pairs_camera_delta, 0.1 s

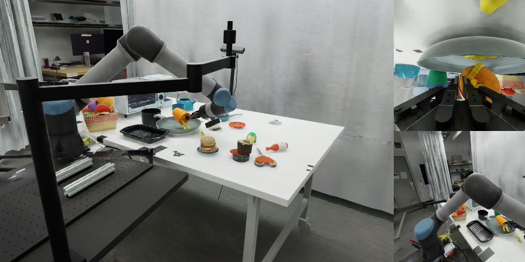R -40 -76 1574, -69 18 70, -64 30 -71, 8. Camera 524, 0 -94 -33

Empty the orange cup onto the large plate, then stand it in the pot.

position x=-1 y=+0 z=+0 rotation rx=+1.0 ry=-0.5 rz=+1.5 grip=-8
